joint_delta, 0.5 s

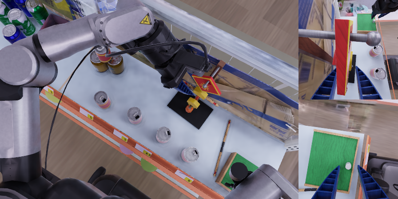R joints -107 -86 96 -132 -92 86 60, 288 -307 78, 6 -34 -94, -99 -15 0, 40. L joints 72 161 96 -70 -35 -67 -29, 461 9 235, 1 -70 -71, -100 0 0, 36. Camera 201 4 843, 25 15 -96, 52 -85 0

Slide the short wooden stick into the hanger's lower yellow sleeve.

R500500500500500500500501 L503507498495497511497499
